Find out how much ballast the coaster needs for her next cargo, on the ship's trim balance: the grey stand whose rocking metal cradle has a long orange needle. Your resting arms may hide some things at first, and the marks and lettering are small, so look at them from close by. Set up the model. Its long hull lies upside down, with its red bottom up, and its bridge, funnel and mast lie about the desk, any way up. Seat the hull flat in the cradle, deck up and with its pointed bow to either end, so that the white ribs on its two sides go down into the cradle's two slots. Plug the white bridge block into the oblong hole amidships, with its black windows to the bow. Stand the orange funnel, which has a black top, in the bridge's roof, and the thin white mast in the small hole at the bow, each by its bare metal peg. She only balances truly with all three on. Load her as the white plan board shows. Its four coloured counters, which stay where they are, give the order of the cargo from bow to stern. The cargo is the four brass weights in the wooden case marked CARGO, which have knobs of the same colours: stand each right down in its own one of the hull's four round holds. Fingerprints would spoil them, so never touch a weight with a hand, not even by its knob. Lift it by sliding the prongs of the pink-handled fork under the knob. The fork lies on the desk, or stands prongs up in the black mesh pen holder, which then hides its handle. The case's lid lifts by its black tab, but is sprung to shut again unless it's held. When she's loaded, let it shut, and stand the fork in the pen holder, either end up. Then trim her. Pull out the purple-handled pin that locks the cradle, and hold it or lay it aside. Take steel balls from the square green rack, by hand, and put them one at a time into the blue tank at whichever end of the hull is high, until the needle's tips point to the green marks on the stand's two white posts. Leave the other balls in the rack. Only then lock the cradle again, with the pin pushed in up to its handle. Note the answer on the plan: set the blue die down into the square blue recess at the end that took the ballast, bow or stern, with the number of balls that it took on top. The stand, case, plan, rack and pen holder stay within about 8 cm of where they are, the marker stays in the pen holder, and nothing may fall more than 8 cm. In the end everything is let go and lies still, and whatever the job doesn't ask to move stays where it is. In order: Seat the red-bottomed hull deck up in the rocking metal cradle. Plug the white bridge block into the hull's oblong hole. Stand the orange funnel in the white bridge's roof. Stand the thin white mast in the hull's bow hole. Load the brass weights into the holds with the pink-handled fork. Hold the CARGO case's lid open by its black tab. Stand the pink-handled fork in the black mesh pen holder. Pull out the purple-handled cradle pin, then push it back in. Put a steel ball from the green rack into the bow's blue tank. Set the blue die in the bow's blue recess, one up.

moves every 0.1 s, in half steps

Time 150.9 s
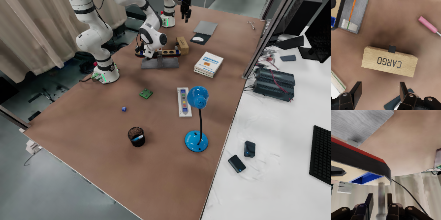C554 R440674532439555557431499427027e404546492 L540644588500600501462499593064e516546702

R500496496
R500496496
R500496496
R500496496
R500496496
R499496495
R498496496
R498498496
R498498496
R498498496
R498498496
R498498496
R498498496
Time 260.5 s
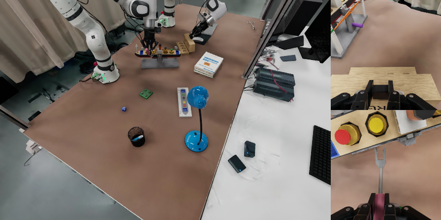C554 R468667504492595471597500475018e375545487 L557683596423563486482499598027e571574699

R498494496504494500490
R498494496504494500490
R496494495503494502490
R496494495503494502490
R497494493503496502490
R497494493503496502490
R497494493503496502490
R496494495503496502490
R496494495503496502490 L494498499502500492490
R498494496 L488494497504500486490
R497496498 L481492496504500477490
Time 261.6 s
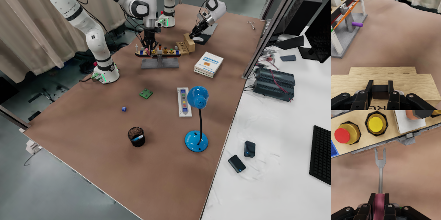C554 R468667504492596471597501476018e374545487 L557683596425565487482499598027e569572698

R497496498 L477492496506500474490
R497496498 L474490494508500467490
R497496498 L469490493509500466490
R497496498 L465490493510500459490
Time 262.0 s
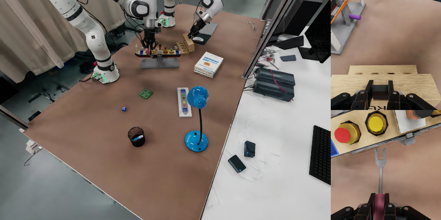C554 R468667504492596472597501476018e374545487 L553682595435575488482499598027e561565697

R496496500 L461492491511500455490
R495496501 L458494492513500452490
R493498503 L457496491512498449490
R495498504 L457498491511498451490
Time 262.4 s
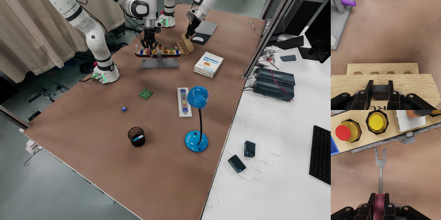C554 R468666503493596472597501477018e374545487 L548682594454589493482499598027e549558695

R495500504 L459500490511498451490
R495500504 L461502491512498453490
R495500504 L463502492512498453490
R495500504 L466504491512496453490
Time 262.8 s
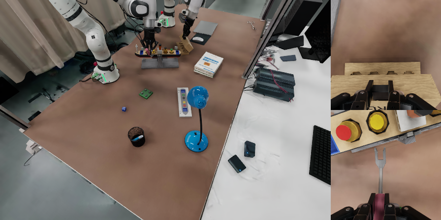C554 R468666503493596472597501478018e373545486 L542684593477597497483498598027e538554693

R497500505 L466506491512496453490
R497500505 L467508492512496453490
R497500505 L468508490512496453490
R497500505 L470510492511494455490
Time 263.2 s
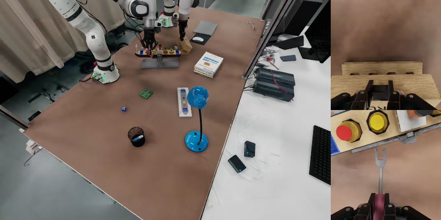C554 R468666503493596472597501478018e373545486 L536687592501600502483498599027e532553689

R497500505 L471512490509494454490
R498500503 L475514487510492452490
L478516482510492452490
L483514478511492455490
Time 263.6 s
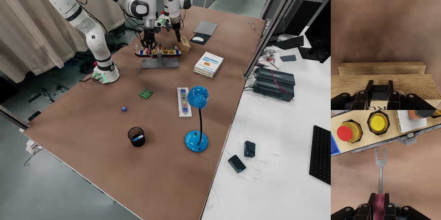C554 R468666504493596472598501478018e373545486 L531690593521598506484498599027e527554685

L489512472508490458490
L495510469507490465490
L498508468504492470490
L501506468505492473490
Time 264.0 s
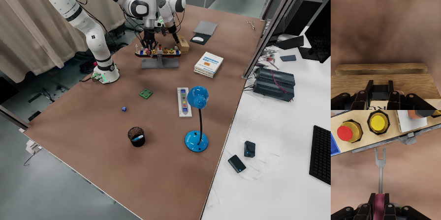C554 R468666504493596472598501478018e373545486 L528694594538592510483497598027e525557679

L502506469504492474490
L502502469503492479490
L504502470502492480490
L505500468501492482490
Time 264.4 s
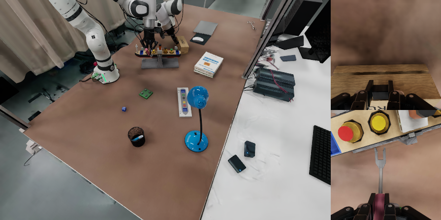C554 R467667504492596472597502478018e373545486 L527696594547588512482496598027e523560674

L507498469499494486490
L507494469500494488490
L508492470498494492490
L508492470500494493490
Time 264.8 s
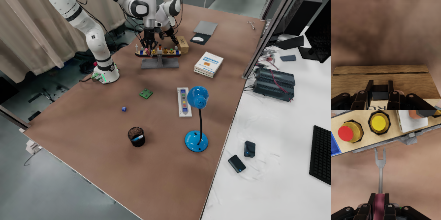C554 R468667504492596472597502478018e373545486 L527696593549586513482496598027e522561672

L508490470499494495490
L508490470499494495490
L508490470499494495490
L508490470499494495490
L508490470499494495490
L508490470499494495490
L508490470499494495490
L510490471499494495490
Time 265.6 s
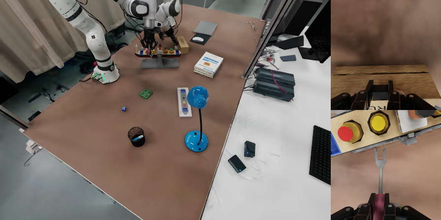C554 R468666504492596472597502477018e374545486 L527696593550586514481496598027e522562672

L509490473498496496490
L508490479
L506490482
L504490486
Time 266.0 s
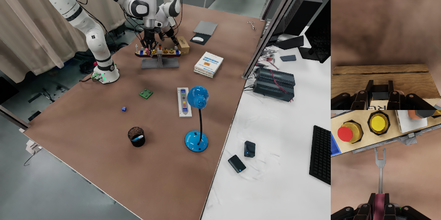C554 R468666504492596472597502477018e374545486 L528696591551585515478495598027e523563670

L504490486
L504490486
L504490486
L504490486
L503490488
L502492489
L500492493
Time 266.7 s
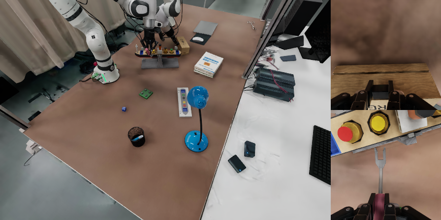C554 R468666504492596472597502477018e374545486 L528696590551585515479496598027e523564670

L499492495
L499494495
L499494495
L499494495
L498494496
L498494496
L498494496
L498494496
L498496496
L497496498
L497496498
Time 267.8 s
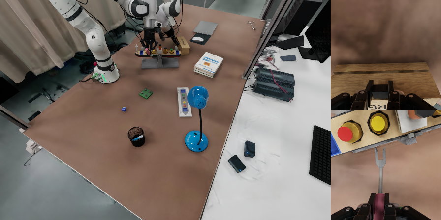C554 R468666504492596472597502477018e374545486 L528696590551585514479496598027e523564670

L498496499
L498496499
L497496501
L497498501
L497498501
L497498501
L497498501498500499523
L497498501498500499523
L497498501498500499523
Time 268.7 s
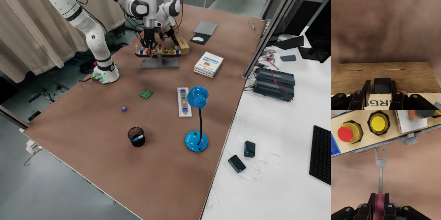C554 R468666504492596472597502477018e374545486 L529695588552585513479498598040e523564670

L496502507500500500514
L496506514502498501505
L497506517
L497506517
L497506517
L497506517
L497506517
L495508516
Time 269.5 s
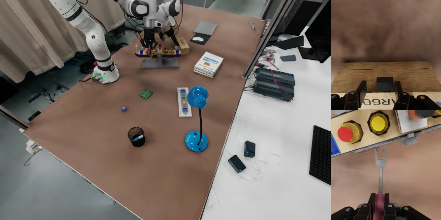C554 R468666504492596472597502477018e374545486 L528694588552584513479498598050e523564670

L496506514
L496504511
L497504510
L498502508
L498502508
L498502508
L498502508
L498502508
L496502507
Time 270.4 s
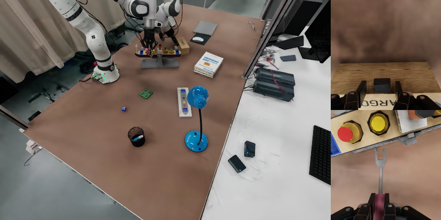C554 R468666504492596472597502477018e374545486 L528695589552584513479498598050e523564670

L497502505
L498500503
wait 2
R501486503 L488482500
R502470504503502499490 L479464497
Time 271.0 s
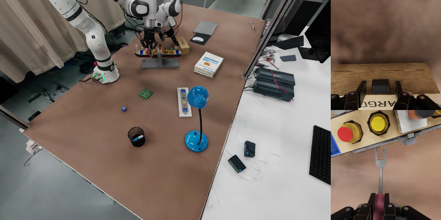C554 R468666504492596472597502477018e374545486 L528695590551585514478497598050e523564670

R509434512508506502490 L461436491
R515404518512512503490 L450412486
R529368534524520507490 L453398481498502499493
R540344542532526510490 L459392478498502496493
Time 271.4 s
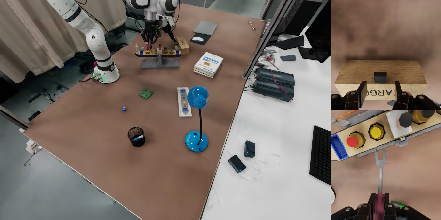C554 R470653508489597479595504469018e371545485 L521684589551585513477499597045e520560674

R554338553541536517490 L465372472490496494495
R565340562548544524490 L466354468485492491500
R577362569552550531490 L460334462473484486500
R590384572552554538490 L455322459464478483500
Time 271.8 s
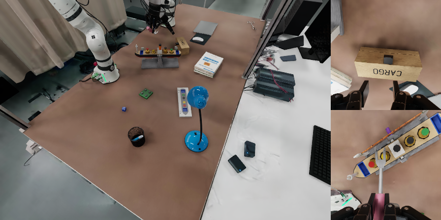C554 R475631517481598504586519453018e374545484 L516667585554583509473507596043e515555680

R597412572548556545490 L448318458450470479500
R600430571546556551490 L445318456441466479500
R601446572543552556490 L450330454430462477500
R601454569541550560490 L457340451424460476500
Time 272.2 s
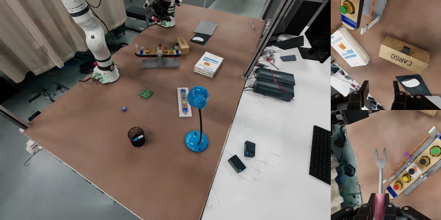C554 R487616531464584541559554440018e395545488 L507637579564577494459541581043e508551689

R602462568539548563490 L463362448418460477500
R600470567537544566490 L469378447417462479500
R599480564536540568490 L473398444415464482500
R598488563534536572490 L478410443415466487500
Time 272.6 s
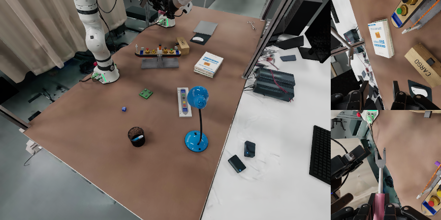C554 R498611543453558567522581446018e415550492 L502619573574563477452574548043e504549693

R598498563533532573490 L483422439413470490500
R596508562532526575490 L489430437414472493500
R595520559530520574490 L496444432417478495500
R592530557530516574490 L502458427419480496500
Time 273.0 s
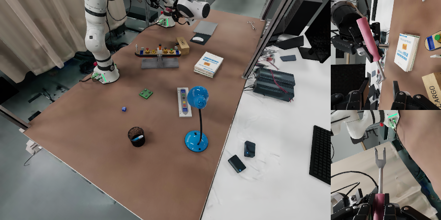C554 R510611554449525582482591461018e434560494 L500607566581546463452588505043e503550692

R581538548525510564490 L511480423431486498500
R568544538521504554490 L517498421443488498500
R551538524514500539490 L519508430459492499500
R541528513510500527490 L516512438472496500500
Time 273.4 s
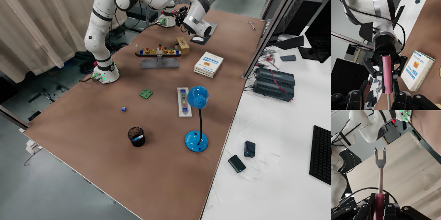C554 R518618562448502586458586473018e447572494 L504606559584534457454586478043e503551689

R530514501502500515490 L505508452483498501500
R522502494499500509490 L497504461490500501500
R515496490 L493500468493502500500
R512494491 L491498472
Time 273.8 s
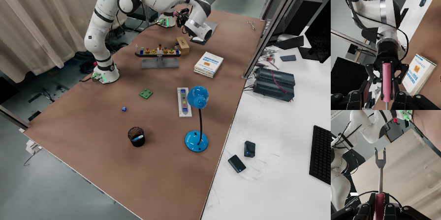C554 R520619563448499586454585473018e449575495 L505606557584532457454585473043e504552687

R510498492 L492500474
R510500492 L492502474
R508502491 L492502474
R508502491 L495502474
R508502491 L495502474
R507502492 L495502474
R507502492 L495502474
R509502493 L495502474
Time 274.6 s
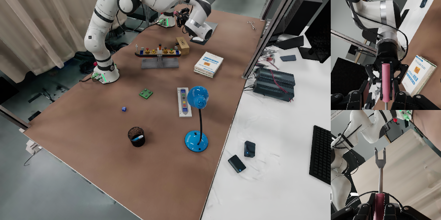C554 R520619562448499586454585473018e449575494 L505606556584531456454585473043e503552686

R508502495 L493504477
R508502495 L494504483
R508502495 L496504488
R508502495 L497500493
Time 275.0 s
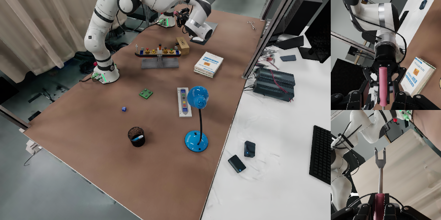C554 R520619562448499586454585473018e450575494 L504607554584531456454585472043e503553685

R508502495 L498498496
R507502497
R504502498
hold
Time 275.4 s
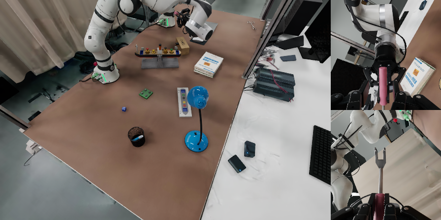C554 R521619562448498586453584473018e450576494 L504607554584531456454584472043e503553684

hold
hold
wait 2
L517506491
L531512483502498501500
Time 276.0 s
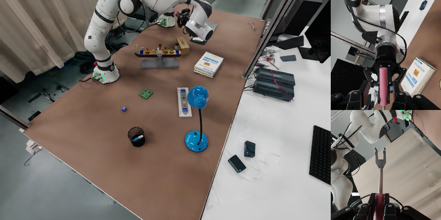C554 R521619562448498586453584473018e450576494 L505607553584531456454585472043e504553684

L549520473
L558526465501498503500
L556526464
L550524467
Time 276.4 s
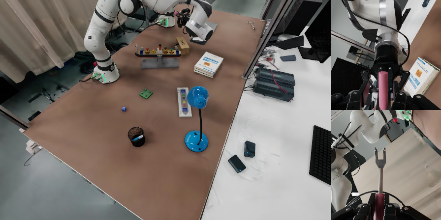C554 R521619562448498586453584473018e450576494 L513610549585531457455585472043e505555682

L540518472
L532514477
L527512481
L524510484
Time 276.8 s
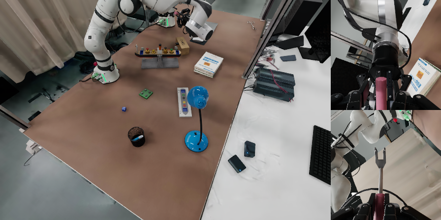C554 R521619562448498586453584473018e450576494 L518612546585531458455585472043e507556680

L516508489
L510504492
L505502496
L502500497
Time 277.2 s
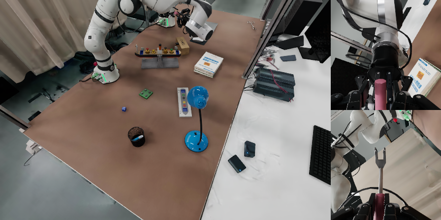C554 R521619562448498586453584473018e450576494 L519612545585531458455585472043e507556679

L502502497
L502502497
L502502497
L502502497
L502502497
L504500498
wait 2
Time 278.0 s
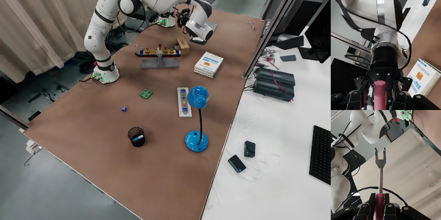C554 R521619562448498586453584473018e450576494 L520613545585532457454584472043e507556679

hold
hold
L498498503499500502460
L499498502499500502460
